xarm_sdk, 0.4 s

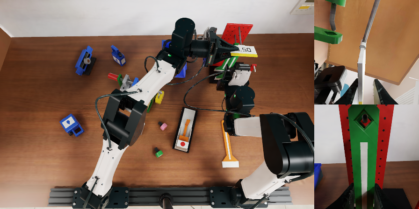R 465 -246 152, 99 -8 -6, -8 -100 0, 22. L 448 -210 278, -9 -100 0, 29 -2 96, 16. Camera 56 36 790, 37 1 -93, -1 -100 -1
right.set_servo_cartesian([464.6, -245.6, 152.1, 176.7, -86.4, -1.5])
right.set_gripper_position(199)
left.set_servo_cartesian([448.0, -209.7, 278.3, 90.0, 16.8, -5.1])
left.set_gripper_position(144)

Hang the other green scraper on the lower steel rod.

right.set_servo_cartesian([467.2, -244.9, 152.0, 176.8, -86.5, -1.6])
right.set_gripper_position(77)
left.set_servo_cartesian([448.1, -209.6, 278.2, 90.0, 16.8, -5.1])
left.set_gripper_position(139)
